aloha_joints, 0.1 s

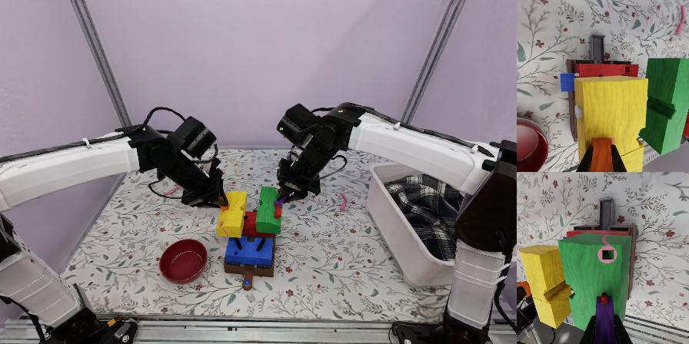R joints 49 110 108 -68 -13 58, 256 -42 207, 8 40 -91, -9 -91 -41, 15. L joints -43 90 79 -52 12 -47, 251 111 191, 19 -47 -86, -5 -88 46, 15. Camera -172 9 649, 77 2 -64, 2 -100 -1
[-0.747, 1.572, 1.386, -0.908, 0.216, -0.818, 0.16, 0.859, 1.912, 1.889, -1.192, -0.221, 1.007, 0.16]

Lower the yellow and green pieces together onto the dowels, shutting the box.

[-0.747, 1.572, 1.386, -0.908, 0.216, -0.818, 0.00, 0.864, 1.901, 1.874, -1.201, -0.286, 1.000, 0.00]
